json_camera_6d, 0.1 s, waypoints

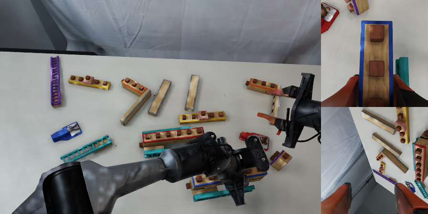R 263 -4 607, -55 -20 81, -22 97 9, 44. L 203 175 657, 50 37 78, 16 85 -51, 31. Camera 758, 0 -55 -83
{"right": {"position": [0.263, -0.004, 0.607], "rotation": [0.805, 0.130, 0.579, -0.222, 0.971, 0.090], "gripper": 0.044}, "left": {"position": [0.203, 0.175, 0.657], "rotation": [0.852, -0.380, -0.361, 0.163, 0.847, -0.507], "gripper": 0.031}}

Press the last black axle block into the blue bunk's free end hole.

{"right": {"position": [0.263, -0.004, 0.607], "rotation": [0.805, 0.127, 0.579, -0.215, 0.973, 0.086], "gripper": 0.045}, "left": {"position": [0.225, 0.212, 0.663], "rotation": [0.862, -0.357, -0.360, 0.126, 0.839, -0.530], "gripper": 0.001}}
